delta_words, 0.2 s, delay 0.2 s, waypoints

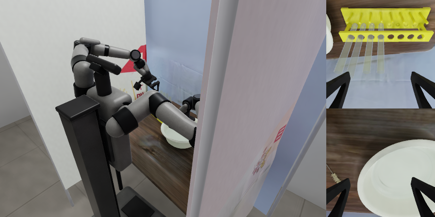R 112 742 871, 2 100 -1, -74 2 67, 89. L -65 654 1200, 33 92 23, -58 0 82, 88. Camera 909, 0 56 83, 100 0 0

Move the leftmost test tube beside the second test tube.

done
